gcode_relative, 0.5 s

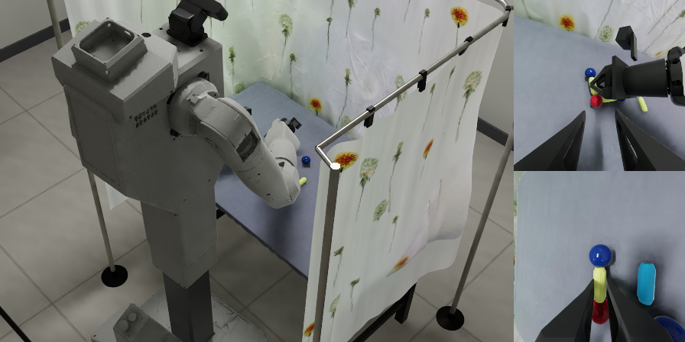R 596 84 31, 35 39 -85, 4 -91 -41, 18. L 513 120 99, 70 -42 -58, -22 -90 38, 45. Base. Head 0 57. Camera -999 -1181 1989, 53 45 -72, 65 -76 0

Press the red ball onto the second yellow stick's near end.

T1 G91 G1 X-0.1 Y0.6 Z0.1 A0.0 B0.0 C0.0 S32.4
T2 G91 G1 X0.2 Y-0.3 Z0.4 A0.0 B0.0 C0.0 S46.0
